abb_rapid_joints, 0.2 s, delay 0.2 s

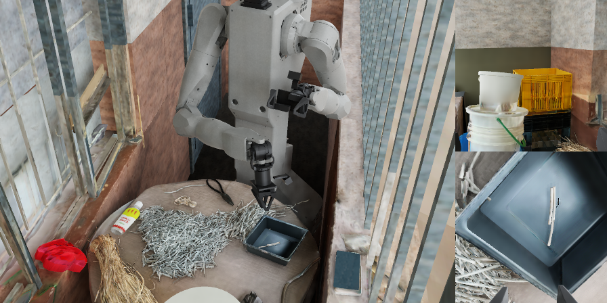R joints -31 -7 66 95 64 -23 84, 433 216 134, 22 22 -95, 67 67 31, 31. L joints -36 5 2 -157 5 18 -4, 363 226 508, 97 0 23, 0 -100 0, 89. Camera 1737 765 1336, -73 -39 -56, -47 88 0
T_ROB_R: MoveAbsJ [-30.5,-6.8,65.6,95.2,64.4,-23.0,84.1], vmax, fine, tool0;
T_ROB_R: g_MoveTo 31.1;
T_ROB_L: MoveAbsJ [-35.7,5.1,1.9,-157.0,5.0,18.1,-3.8], vmax, fine, tool0;
T_ROB_L: g_MoveTo 89.1;

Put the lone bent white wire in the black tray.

T_ROB_R: MoveAbsJ [-27.1,-8.7,62.2,97.7,64.3,-20.1,84.0], vmax, fine, tool0;
T_ROB_R: g_MoveTo 31.7;
